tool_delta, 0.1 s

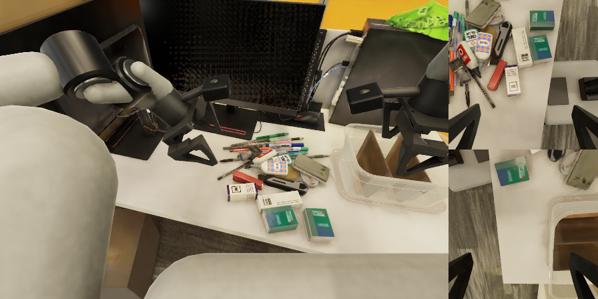R 293 271 260, 1 100 -1, 24 1 97, 89. L -21 310 315, 64 77 -4, -6 0 -100, 89. Base. Camera 538, 0 72 69, 100 0 0

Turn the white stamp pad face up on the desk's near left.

R500500500500500500500 L500500500500500500500 B509498504
